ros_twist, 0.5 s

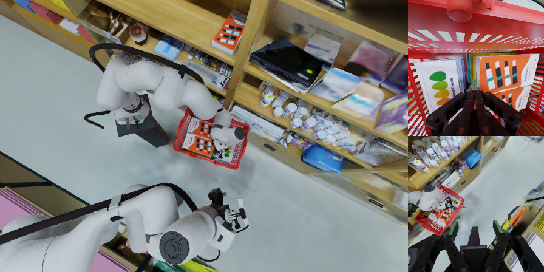R 348 -354 40, 48 0 -88, 1 -100 1, 90. L 431 -48 -491, -30 3 -95, -80 54 27, 0. Camera 287 -230 782, 6 22 -97, 96 -27 0

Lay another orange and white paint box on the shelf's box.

right_twist: {linear: {x: 0.000, y: 0.000, z: 0.000}, angular: {x: 0.00, y: 0.00, z: 0.00}}
right_gripper: {position: 0.091}
left_twist: {linear: {x: -0.024, y: 0.011, z: -0.016}, angular: {x: 0.01, y: 0.01, z: 0.00}}
left_gripper: {position: 0.000}
